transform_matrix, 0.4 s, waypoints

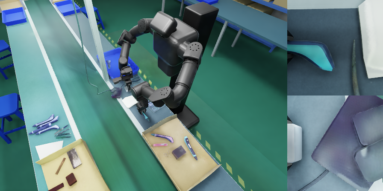R 256 -194 18, 0 0 -100, -12 -99 0, 52. L 292 111 33, -1 1 -100, -100 -1 1, 20. Camera 679 704 1125, -35 -52 -78, -84 55 1
right matrix: 0.993 -0.117 0.000 0.256 -0.117 -0.993 0.001 -0.194 0.000 -0.001 -1.000 0.018; gripper: 0.052
left matrix: 0.011 -1.000 -0.005 0.292 -1.000 -0.011 0.011 0.111 -0.011 0.005 -1.000 0.033; gripper: 0.020

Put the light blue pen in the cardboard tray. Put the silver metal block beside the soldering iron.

right matrix: 0.994 -0.113 0.000 0.255 -0.113 -0.994 -0.001 -0.183 0.000 0.001 -1.000 0.062; gripper: 0.040
left matrix: 0.024 -1.000 0.004 0.290 -1.000 -0.024 0.005 0.117 -0.005 -0.004 -1.000 0.085; gripper: 0.006
